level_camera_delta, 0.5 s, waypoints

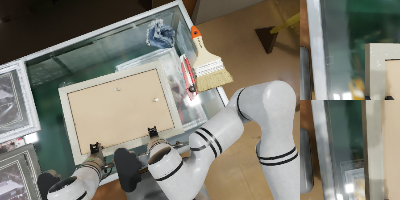R 13 722 22, -6 98 20, -26 -21 94, 24. L -148 723 -23, -6 98 20, -28 -21 94, 28. Camera 755, 0 98 20, 100 0 0

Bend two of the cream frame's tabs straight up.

R500500499503498500497 L498499498502501501493
